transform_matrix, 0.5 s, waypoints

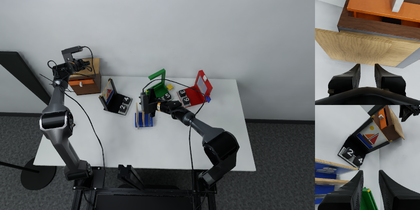R 351 37 202, 46 74 -50, 68 7 73, 26. L 551 392 230, 73 9 -67, -24 96 -14, 25. Camera -98 -50 1001, 47 1 -88, 3 -100 1
right matrix: -0.573 0.681 0.456 0.351 0.670 0.069 0.739 0.037 0.472 0.729 -0.496 0.202; gripper: 0.026
left matrix: -0.636 -0.239 0.734 0.551 -0.260 0.962 0.087 0.392 -0.727 -0.136 -0.674 0.230; gripper: 0.025

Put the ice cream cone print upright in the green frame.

right matrix: -0.573 0.681 0.456 0.351 0.670 0.068 0.739 0.037 0.472 0.729 -0.496 0.202
left matrix: -0.189 -0.381 0.905 0.491 -0.775 0.624 0.101 0.348 -0.603 -0.682 -0.414 0.237; gripper: 0.024
